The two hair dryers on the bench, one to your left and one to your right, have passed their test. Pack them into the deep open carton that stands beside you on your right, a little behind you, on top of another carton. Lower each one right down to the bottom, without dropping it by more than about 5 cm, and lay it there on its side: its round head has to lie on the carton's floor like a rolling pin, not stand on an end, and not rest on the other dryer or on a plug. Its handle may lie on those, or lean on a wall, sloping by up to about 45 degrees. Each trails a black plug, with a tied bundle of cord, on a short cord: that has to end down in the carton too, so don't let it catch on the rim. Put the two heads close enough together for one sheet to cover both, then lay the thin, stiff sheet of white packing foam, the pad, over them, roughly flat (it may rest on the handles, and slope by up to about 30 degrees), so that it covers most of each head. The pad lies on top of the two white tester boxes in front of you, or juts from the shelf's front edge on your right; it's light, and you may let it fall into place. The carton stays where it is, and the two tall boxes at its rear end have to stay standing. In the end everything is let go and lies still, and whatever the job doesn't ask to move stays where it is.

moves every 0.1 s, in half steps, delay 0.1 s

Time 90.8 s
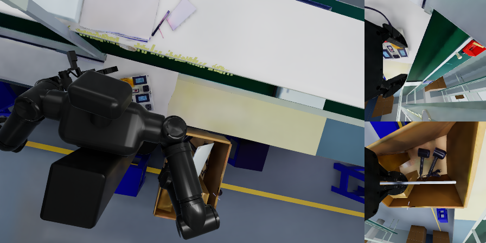C597 R530795144549582469576443469005e521661150 L431793291575557533561421499090e342719209

R524570509497496510496
R529570514497496512496
R529570512497496512496
R529562514497496510496e514554501
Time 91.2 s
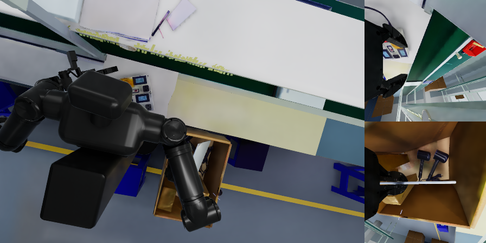C597 R533809145542585468582449472005e525673149 L431793291575557533561421499090e342719209

R525550511495498510496e510546501
R524540509498500508496
R524534509500500506496
R518526505
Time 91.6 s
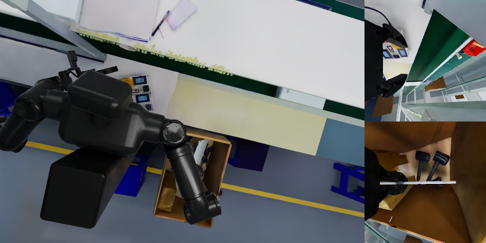C597 R537819146536587466585455474005e528681150 L431793291575557533561421499090e342719209

R514520505498498502496
R508514502
R508512502500500504496
R506514500
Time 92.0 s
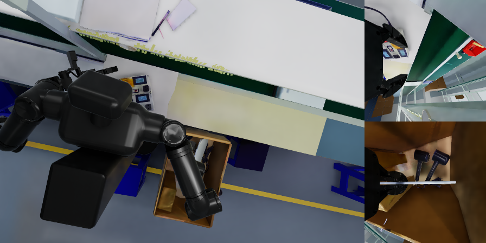C597 R539823147534588465586457475005e530685150 L431793291575557533561421499090e342719209

R512514503498500502496
R510514503498500504496
R512512505
R508506502
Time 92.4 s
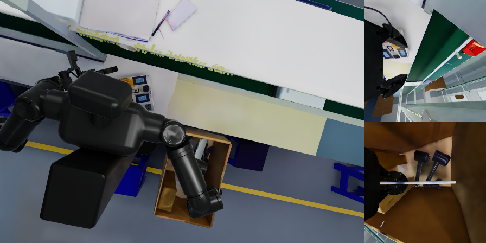C597 R540825147531588464588459475005e532687151 L431793291575557533561421499090e342719209

hold
hold
hold
R502500498500500500536
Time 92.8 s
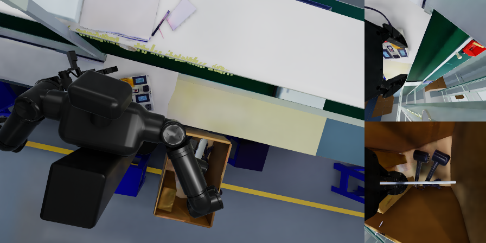C597 R541826148531588464588459475005e532688151 L431793291575557533561421499090e342719209

R500500498500500500536
R500500500500500500529
R500500500500500500511
hold
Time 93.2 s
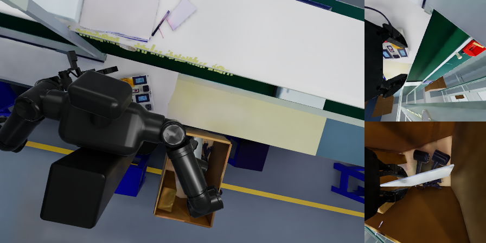C597 R541826148531588464588459475038e532688151 L431793291575557533561421499090e342719209

hold
hold
hold
R500484500500500502500
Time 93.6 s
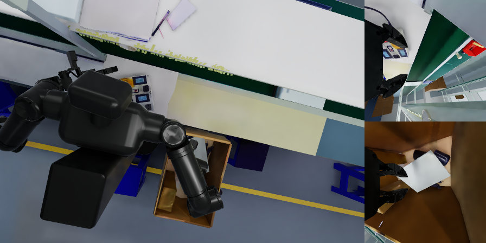C597 R541826148531588464588459475039e532687151 L431793291575557533561421499090e342719209

R498468502502500504500
R496446506502498506500
R494430508502500508500
R494422508501500510500
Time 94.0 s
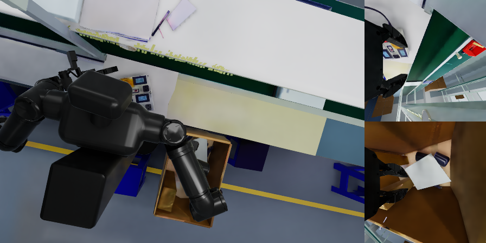C597 R540818148528589465589462474039e534679152 L431793291575557533561421499090e342719209

R496418506501498510500
R496418506502498508500
R494420506502500508500
R496452502
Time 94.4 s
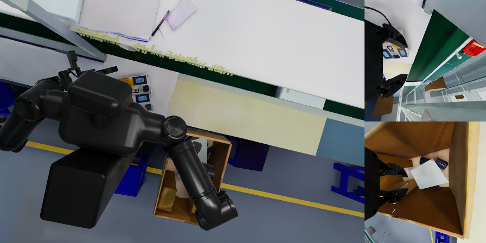C597 R538802150522592467591469474039e537662156 L431793291575557533561421499090e342719209

R502482498e490482501
Re490498495
hold
R502502504
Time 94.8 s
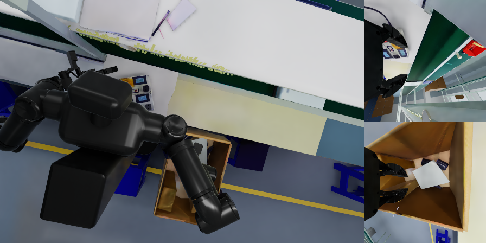C597 R538798150520592467592470474039e536656157 L431793291575557533561421499090e342719209

R500500504
hold
hold
hold
